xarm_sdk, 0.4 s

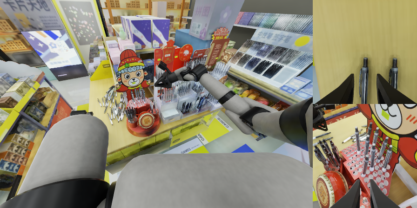R 579 46 332, 12 84 -53, 99 -15 -1, 11. L 423 467 50, 26 9 -96, 32 -95 0, 25. Base. Camera 64 63 676, 71 -3 -71, -2 -100 2
right.set_servo_cartesian([579.1, 46.3, 331.7, -179.2, -58.3, 80.9])
right.set_gripper_position(101)
left.set_servo_cartesian([423.3, 467.3, 49.8, 179.8, -16.1, 18.9])
left.set_gripper_position(231)
base.move(0.0, 0.0, 0.0)

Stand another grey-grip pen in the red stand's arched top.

right.set_servo_cartesian([579.2, 46.1, 331.5, -179.1, -58.3, 80.7])
right.set_gripper_position(105)
left.set_servo_cartesian([425.2, 469.7, 38.6, 179.7, -11.9, 19.3])
left.set_gripper_position(247)
